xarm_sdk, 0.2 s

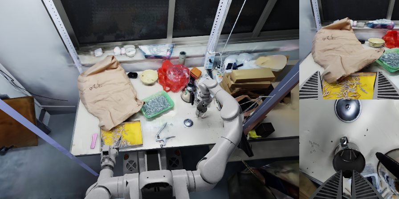R 620 -436 126, 13 -20 -97, 82 57 -1, 20. L 361 269 221, 93 2 -37, 2 -100 -1, 119. Camera -136 13 1378, 56 -1 -83, -7 -100 -3
right.set_servo_cartesian([619.5, -436.3, 125.6, -179.6, 14.0, 125.1])
right.set_gripper_position(138)
left.set_servo_cartesian([361.1, 269.4, 220.9, -179.1, -68.0, 0.1])
left.set_gripper_position(840)

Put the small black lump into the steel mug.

right.set_servo_cartesian([619.7, -433.8, 124.1, -179.8, 13.8, 125.1])
right.set_gripper_position(95)
